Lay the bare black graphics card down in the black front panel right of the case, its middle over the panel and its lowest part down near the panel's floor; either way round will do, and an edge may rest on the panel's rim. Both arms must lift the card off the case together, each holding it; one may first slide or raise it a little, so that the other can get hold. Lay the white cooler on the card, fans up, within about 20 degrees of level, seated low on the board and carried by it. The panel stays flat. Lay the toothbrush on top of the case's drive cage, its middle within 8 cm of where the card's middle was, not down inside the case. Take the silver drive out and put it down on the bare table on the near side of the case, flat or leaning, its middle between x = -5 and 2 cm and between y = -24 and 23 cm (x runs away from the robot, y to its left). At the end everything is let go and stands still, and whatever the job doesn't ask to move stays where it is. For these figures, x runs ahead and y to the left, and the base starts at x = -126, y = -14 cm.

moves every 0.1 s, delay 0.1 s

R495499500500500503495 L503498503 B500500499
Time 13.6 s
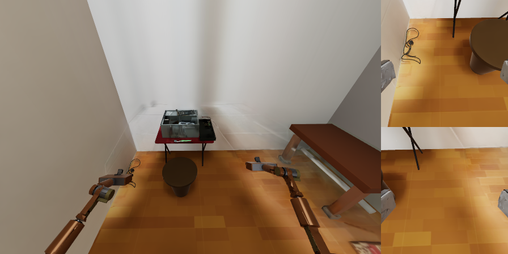C534 R613684404503567574600499497084e615649267 L388694389502566575600499498084e383651251 E500534

R491495501500501505495 L509497507
R489494500500501506492 L510495508500501500493
R489494500500501506493 L510495508500501500493e493498510
R490494501500502506500 L510495508e491498511
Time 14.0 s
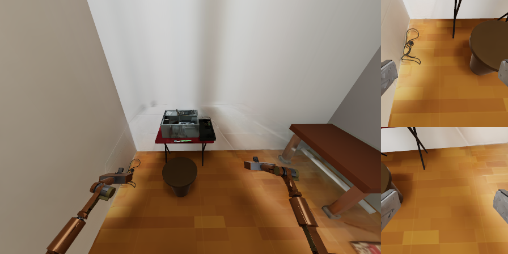C534 R608683403498568573600507496074e612649267 L390691392502566575600499498079e382651253 E500534

R489494501501501506500 L509495508
R489494501501501506500 L510495508499501500500
R495496501500501503500 L508498505
R495496501500501503493 L508497506500501501495
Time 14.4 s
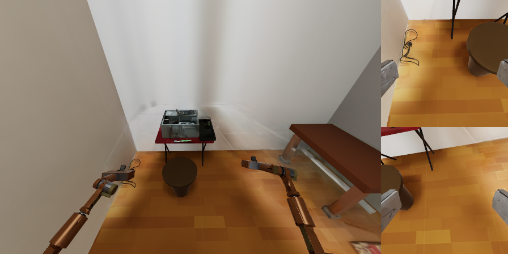C534 R603682403493568573599515495074e610649267 L392689395502566575600499498079e380650257 E500534

R491494500500501506493 L510496507500501501495e496498510
R489494500500501507500 L511495508e494497511
R489494501501501506500 L509495509
R489494501501501506500 L510495508
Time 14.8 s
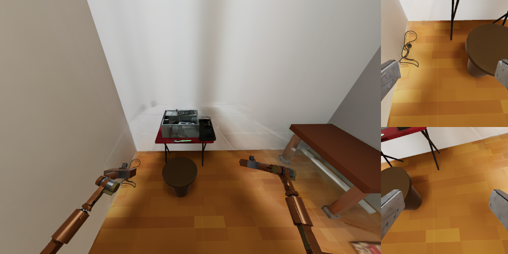C534 R597680403488568573597524494068e607649268 L394687398502567575600500498075e379650260 E500534

R492495501500501505500 L509496507
R492495501500501505493 L509496507499502500494
R490495500500502506493 L510496507499502500494
R489494500500502506500 L510495508
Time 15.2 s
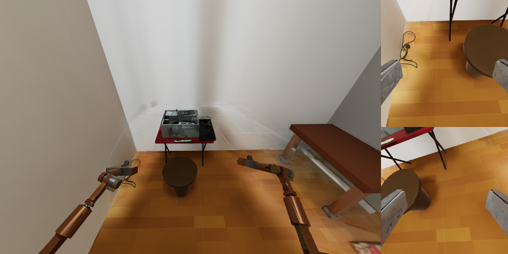C534 R592679403483567573594532492063e604649268 L397685400503567574600499497071e380649264 E500534

R489494501500501506500 L511495508
R489495501500501506500 L511495509e498497511
R492495501501501505500 L509496507e496497510
R491495501501501505493 L509495507500501501495
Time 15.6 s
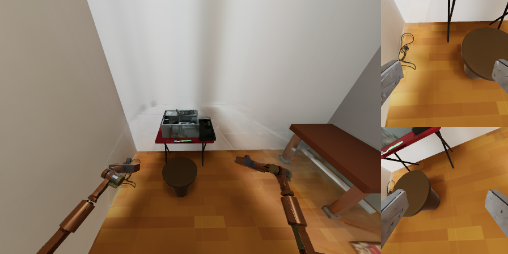C534 R587677403479565573591539491062e601649268 L399683403503567574600499496071e380649268 E500534

R490495500500501505493 L509495507500501500495
R490495500500501506500 L510495508
R490494501500502506500 L511495508
R490494501500502506500e502500500 L511495508
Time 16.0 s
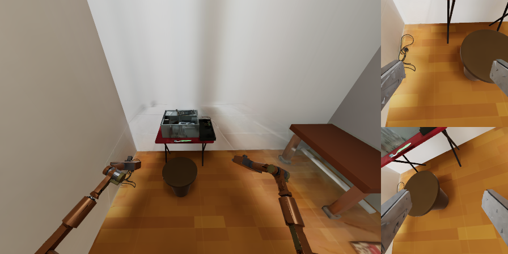C534 R581676403473563573587548490056e599649267 L401681407503567574600499496067e380648272 E500534

R491495501500501505500e506500500 L509496507499501501500
R492496501500501505493 L509496507499501501495e500497511
R491495501500501506493 L510495508500501500495
R490495500500501506500 L510494508
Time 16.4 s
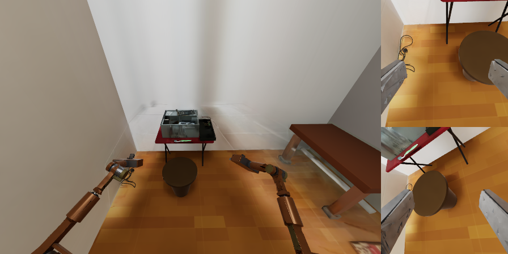C534 R576674403470562573583555488051e598649267 L404679409503568573600500496065e381647275 E500534

R490494501500501506500 L510494508
R489495501500501506500e503501499 L511495508
R492495501501501505500e506501499 L510496507
R492495501501501505493 L509496507499502500494
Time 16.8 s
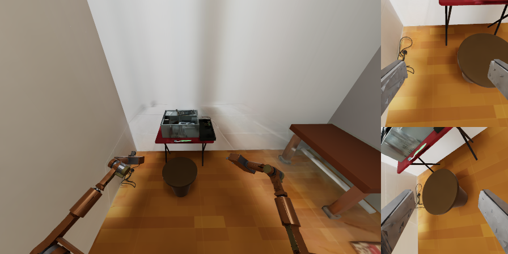C534 R568672403463558573576563488050e596649267 L406676412503568573600500496064e382646280 E500534

R491495500500502505493 L510495507499502500494
R490495500500502506500 L511494508
R489495501500501506500e505501500 L510495508
R490494501500501506500e508501501 L510495508
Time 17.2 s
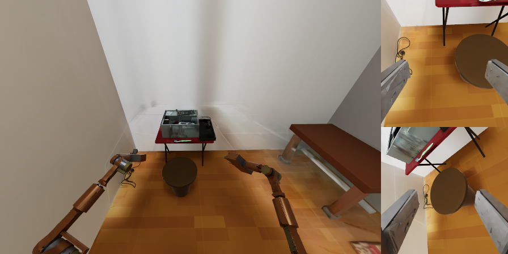C534 R563671402460555573570570486045e594649267 L409674415505569573600499494060e383644283 E500534

R493496501500501505500 L509495507
R492496501500501505493 L509495507500501501495
R490495501500501506493 L510495508500501501495
R489495501500501506500e504501499 L511495508e501495511
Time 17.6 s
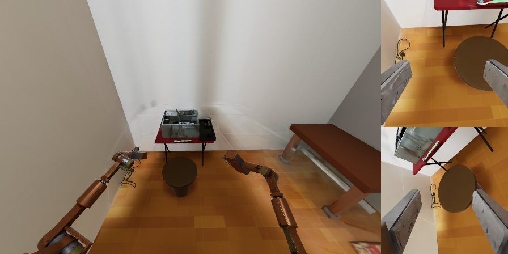C534 R558670402456552573564575485039e595649266 L411672418504569572600500494056e384643287 E500534

R490495501500502506500e506501499 L511494508e500495511
R491495501500502506500 L509494508
R492495500500501505500 L509495507500501500500
R491495500501501505493 L510496506499501500495
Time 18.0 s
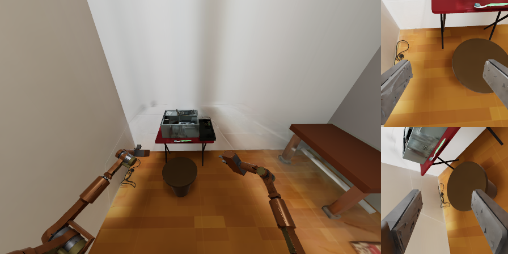C534 R554668402453549573558580484039e594649266 L414670421505569572600500494056e385641291 E500534

R490495501500501506493e505501499 L510495507499501500495
R489496501500501506500e508501501 L510494508
R491495501500501505500 L510495508
R490495501500501506500 L511495508
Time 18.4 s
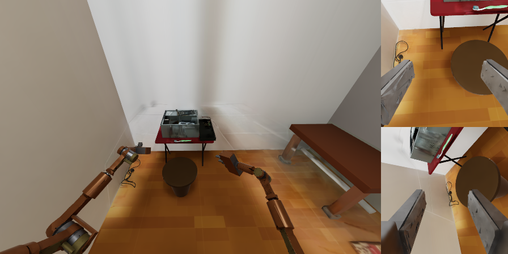C534 R548667402449545574549585483033e594649265 L415667424505569572600500494053e386639295 E500534

R492496501500501505500 L510495507500502501500
R492496500500502505493 L509495507500502501494
R490495501500502506493e507501500 L510495507500501500494
R489495501500501506500e511501502 L510494507
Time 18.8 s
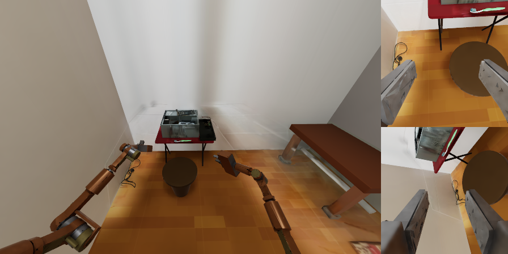C534 R542665402447541574542589482028e592649265 L418666427505570572600500493049e388638298 E500534

R491495501501501505500 L510494508
R491495501500501506500 L510495508
R492496501500501505500 L510495506
R497497501e509501501 L508497503
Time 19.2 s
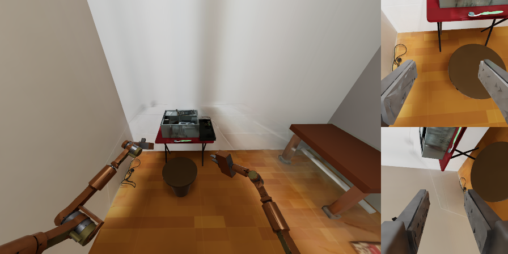C534 R537664402444536575533592481027e593649265 L420663430505570572600500493048e389636301 E500534

R497497501500501503500e512501502 L507498504
R497497501500501504500 L508497505499501501500e500495508
R495497501500501503500 L508496505e500494508
R496497501500501503500 L507496504
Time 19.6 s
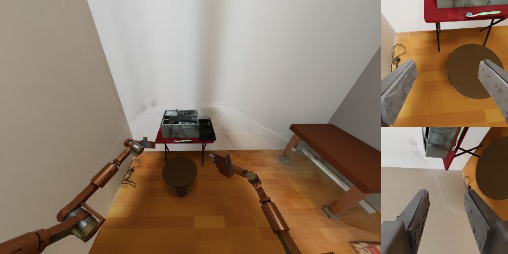C534 R534663401443534575529594480027e594650265 L423662432506570571600500492048e390634304 E500534

R496496501500501503500e507501502 L507497504
R497497501500501503500e510501503 L507498504
R498497501 L506498503
R499497502501501502500 L506498503
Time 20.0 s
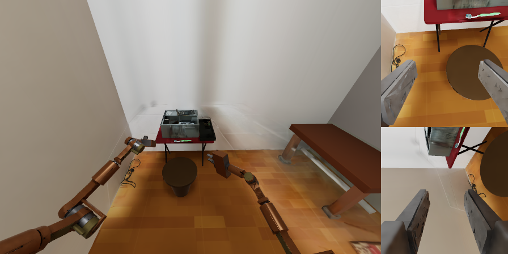C534 R531663401442532575525595479027e594650265 L423661433506570571600500492048e390633306 E500534

R498497501501501503500 L506498503
R499498501 L507498502
R499498501500500502500e509500504 L507498502
R500498501e511500504 L506499502
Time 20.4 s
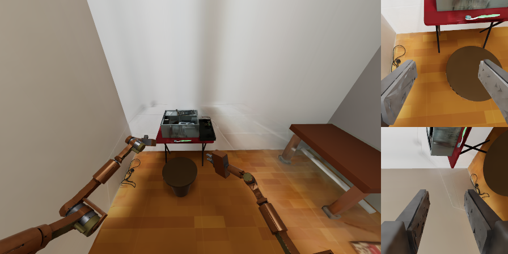C534 R529662401441530575522595480027e594650265 L424660434506570571600500492048e391632307 E500534

R501498502500501501500 L506498502500502500500
R499498502 L506498503
R499498501500501502500 L506498503
R499498501e508500503 L506499502
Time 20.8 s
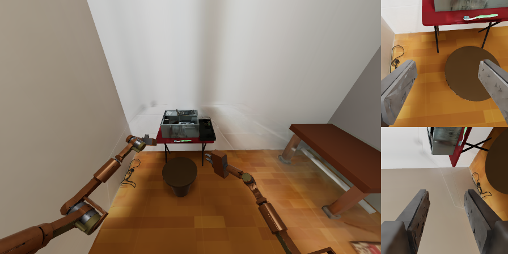C534 R528662401441528576519596479027e596650266 L425659435506571571600500491048e391632308 E500534

R499498501500500502500e510500504 L506499502
R500497501 L506498502
R501498502501501501500 L506498502
R502499502 L505500501
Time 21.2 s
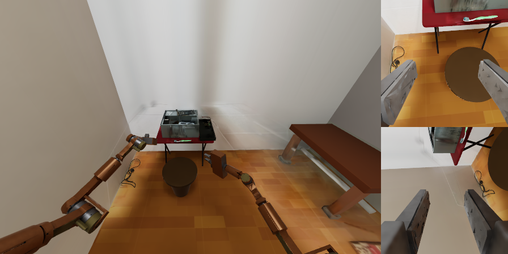C534 R526661401440527576517596479027e597650266 L425659436506570571600500491048e392631308 E500534

R503499501 L504500501
R503499501 L504500500
R503499501 L504500500
R502499501 L504500500
L503500500
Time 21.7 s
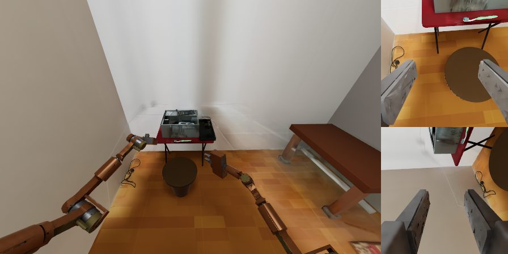C534 R526661401441527576517596479027e597650266 L426659436506571571600500491048e392631309 E500534

L502500500
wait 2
B504497501
B508495502
B512492502
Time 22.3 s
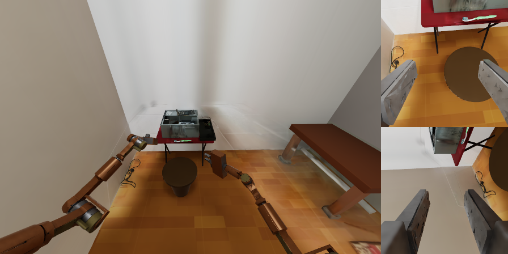C534 R526661402441527576517596479027e597650267 L426659436507571571600500491048e392631309 E500534

B515490503
B516489503
B516489503
B516490504
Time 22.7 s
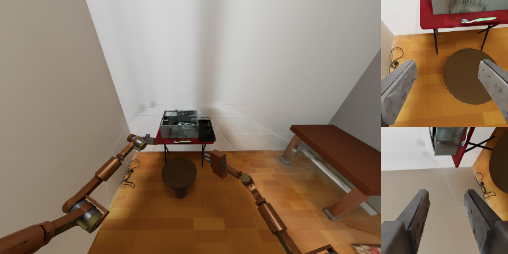C534 R528663408440527576517596479027e599651274 L428660442506571571600500491048e395633315 E500534

B516490504
B516490504
B516489504
B516489504
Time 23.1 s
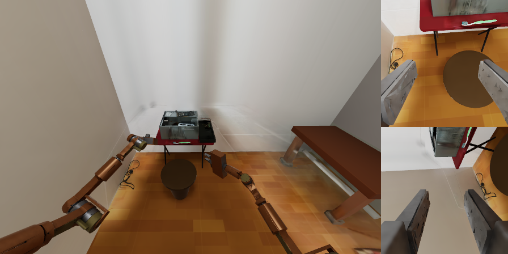C534 R523665404440527575517596479027e595653270 L423662437506571571600500492048e390635309 E500534

B516489504
B516490503
B516490503
B516490504
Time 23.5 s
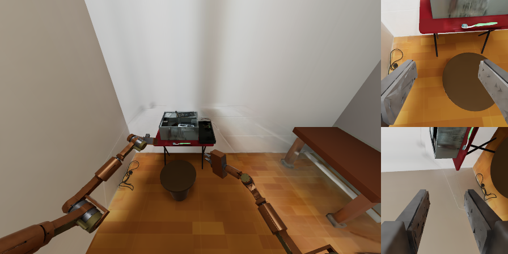C534 R525665406440527576517596479027e596653271 L425662439506571571600500491048e391634312 E500534

B516489504
B516489504
B516489504
B516489504
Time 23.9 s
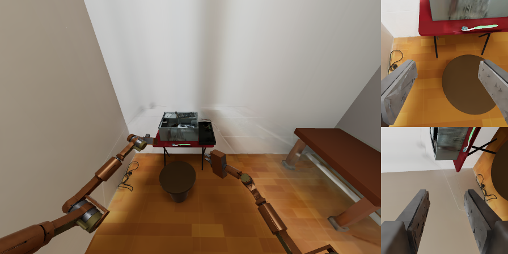C534 R525662403440527576517596479027e597650269 L425660437506571571600500492048e392632309 E500534

B516490504
B516490504
B516490504
B516489503
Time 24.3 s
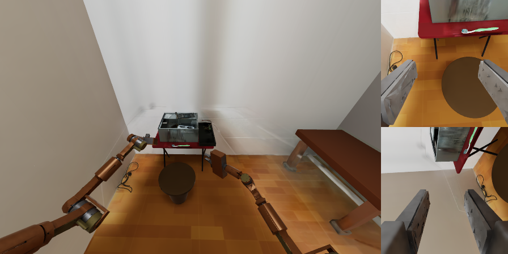C534 R527660404439527575517596480027e601649270 L426658435505571571600500493048e395630308 E500534

B516489503
B516489503
B516490504
B516490504
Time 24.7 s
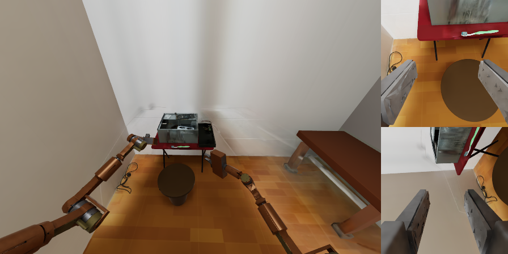C534 R525663404440527575517596479027e597651270 L424660438506571571600500492048e392633310 E500534

B516490504
B516489504
B516489504
B516489504
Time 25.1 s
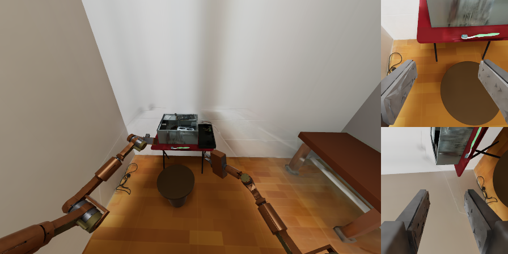C534 R523662404440527576517596479027e594650270 L422659438506571571600500491048e389632311 E500534

B516489504
B516490503
B516490504
B516490504
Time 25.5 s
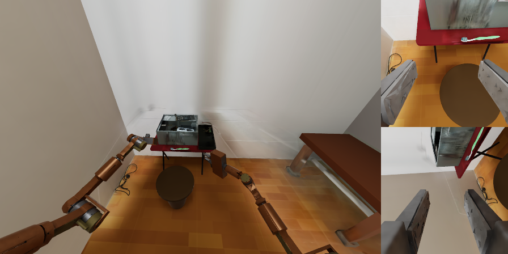C534 R523661403440527575517596479027e595649269 L422659436506571571600500492048e390631308 E500534

B516489504
B516489503
B516489503
B516489504
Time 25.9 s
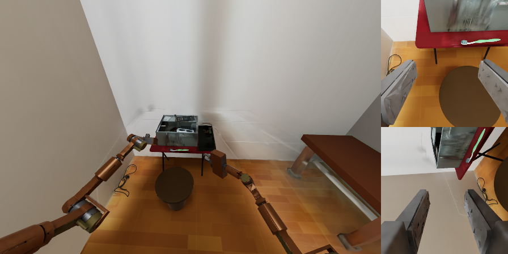C533 R525662404440527576517596479027e597651269 L425660437506571571600500492048e392632310 E500534

B516490504
B516490504
B516490504
B516489504
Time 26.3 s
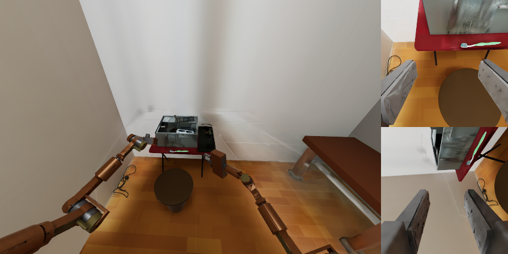C534 R523666401440527575517596480027e596654268 L423663434506571571600500492048e391636307 E500534

B516489504
B516489503
B516489503
B516490504
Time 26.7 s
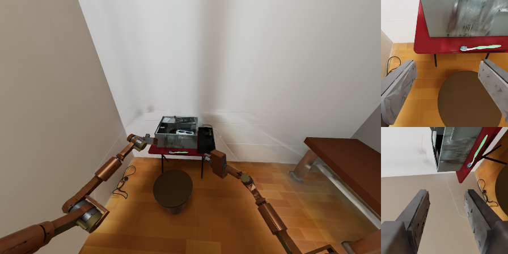C534 R526661404440527575517596480027e599650270 L426659437506571571600500492048e393631309 E500534

B516490504
B516490504
B516490504
B516489504
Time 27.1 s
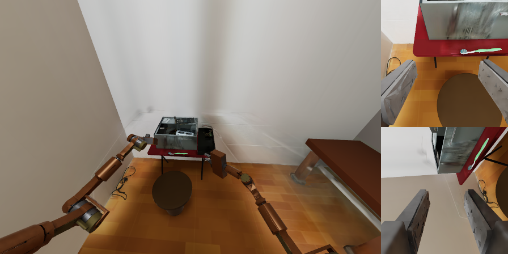C534 R522662404439527575517596480027e595650270 L422659436505571571600500493048e390631308 E500534

B516489503
B516489503
B516489504
B516489504
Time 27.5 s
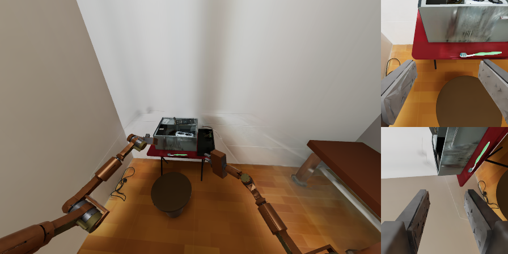C534 R528662401440527575517596479027e600650267 L428660434506571571600500492048e395632307 E500534

B516490504
B516490504
B516490504
B516489504
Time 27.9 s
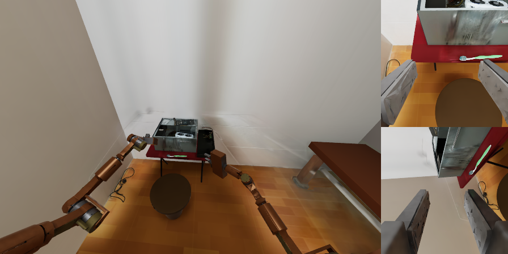C534 R531665406440527576517596479027e603653271 L431663439506571571600500491048e398635312 E500534

B516489504
B516489503
B516489503
B516490504
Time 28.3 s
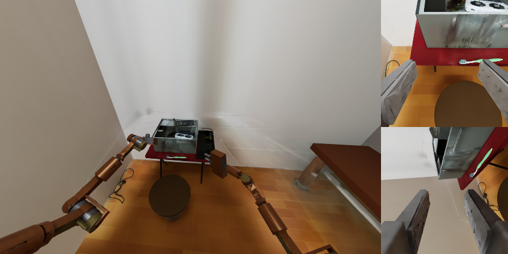C534 R523660401440527576517596479027e594648267 L423658434506571571600500492048e390630307 E500534

B516490504
B516490504
B516489504
B516489504
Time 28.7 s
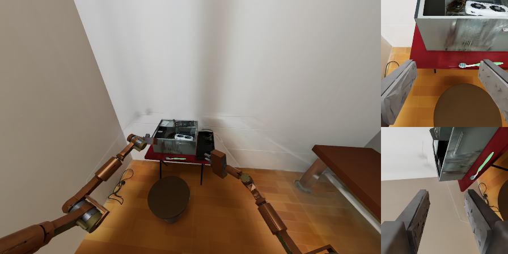C534 R525663403440527576517596479027e596651268 L425660437506571571600500491048e391633310 E500534

B516489503
B516489503
B516489504
B516489504
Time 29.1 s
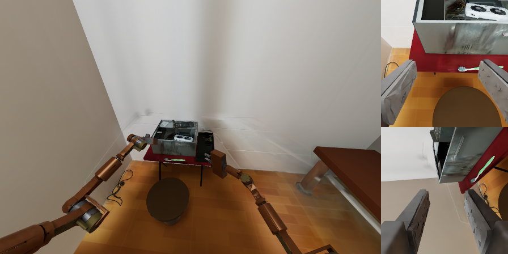C534 R524664403441527576517596479027e594653267 L424662437507571571600500490048e390634310 E500534

B516490504
B516490504
B516490504
B516489504
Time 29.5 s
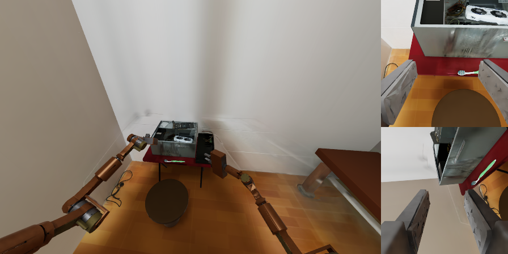C533 R525661405440527575517596479027e597649271 L424658438506571571600500492048e392630311 E500534

B516489504
B516489503
B516489503
B516490503
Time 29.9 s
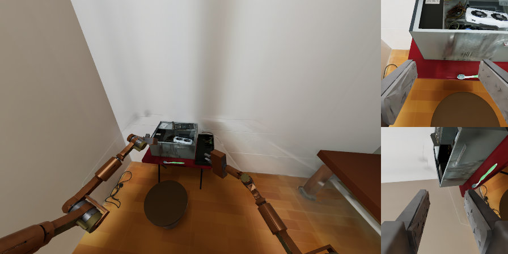C534 R525665408440527575517596479027e597654274 L425663441506571571600500492048e392635314 E500534

B516490504
B516490504
B516489504
B516489504
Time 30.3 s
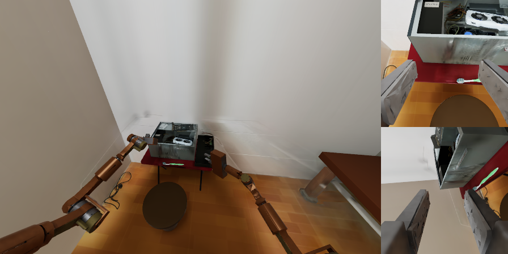C534 R525663401440527576517596479027e597651266 L425660435506571571600500491048e392632307 E500534

B516489504
B516489504
B516489504
B516489503
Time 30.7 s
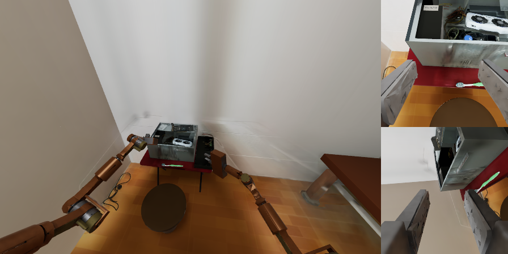C534 R525665400439527575517596480027e598653266 L424662433505571571600500493048e392635305 E500534

B516490503
B516490504
B515490504
B515489504
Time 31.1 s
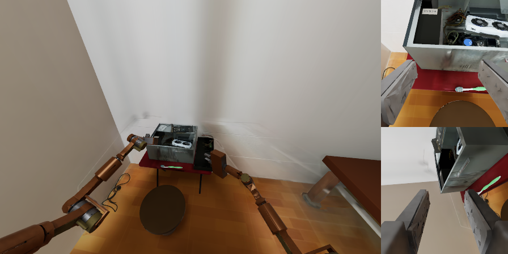C534 R529661405440527576517596479027e601649271 L429658439506571571600500492048e396630311 E500534

B515489504
B516489503
B516489503
B516490504
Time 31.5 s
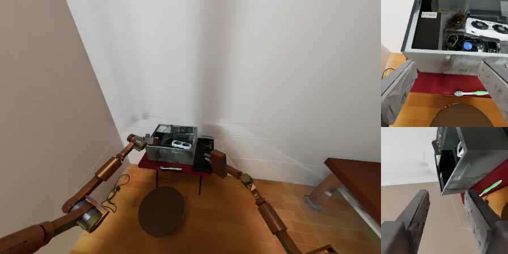C534 R526661405440527575517596479027e598650270 L425659438506571571600500492048e393631311 E500534

B516490504
B516490504
B516489504
B516489504
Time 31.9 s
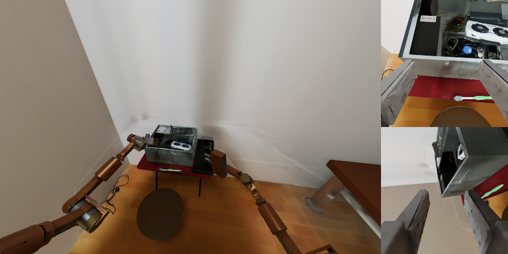C534 R527660406440527575517596480027e599649272 L426658439506571571600500492048e394630311 E500534

B516489504
B516489504
B516489503
B516489503
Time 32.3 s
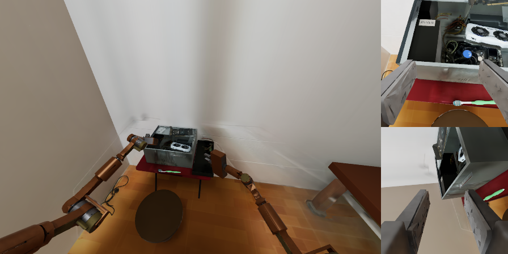C534 R526662404440527575517596480027e599650270 L425660437506571571600500492048e393632309 E500534

B516489504
B516490504
B516490504
B516490504
